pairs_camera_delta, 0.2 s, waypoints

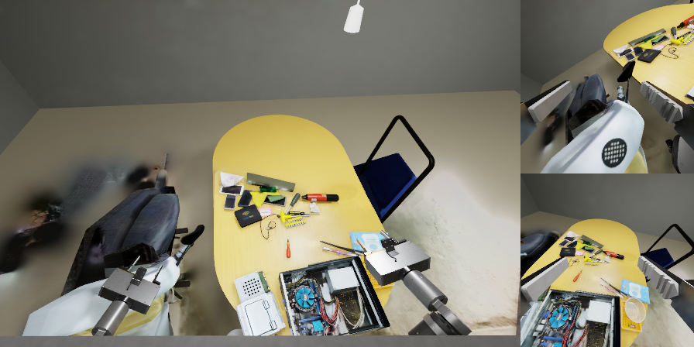R 358 207 797, -20 -37 90, 95 -30 9, 78. L -384 312 853, 5 -37 93, 88 45 13, 78. Base. Camera 1214, -1 -64 -77

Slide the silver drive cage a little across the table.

R: position x=-6 y=+10 z=+1 rotation rx=+1.7 ry=-0.4 rz=-2.8 | L: position x=+5 y=+11 z=+2 rotation rx=+1.2 ry=+0.1 rz=+2.4
